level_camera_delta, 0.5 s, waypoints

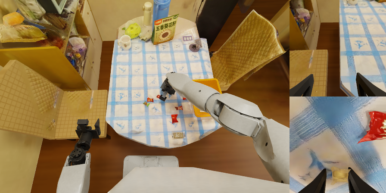R 170 946 447, 4 100 7, -86 0 51, 30. L -284 771 188, 0 47 89, 100 0 0, 61. Base. Head 0 66. Camera 959, 0 92 40, 100 0 0

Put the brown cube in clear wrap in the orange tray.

R496499502501500501483 L500500500500500500501 B500500500
